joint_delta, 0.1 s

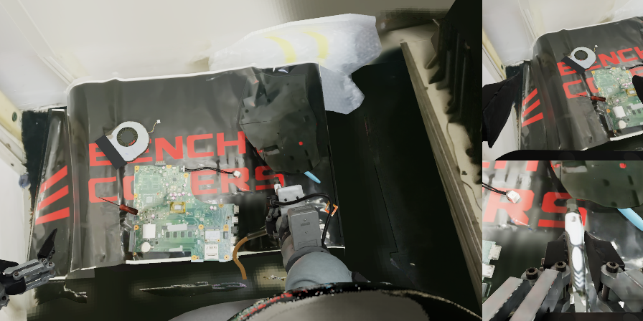R joints -63 61 -22 111 52 -25 57, 369 -71 53, 66 6 -75, 9 -100 0, 16. L joints 121 -64 -70 -135 -34 25 23, 308 339 269, 80 -21 -56, -26 -97 -2, 92. Camera 123 30 1068, 30 -3 -95, -9 -100 0

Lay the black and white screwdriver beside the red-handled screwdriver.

R501501499501500499499484
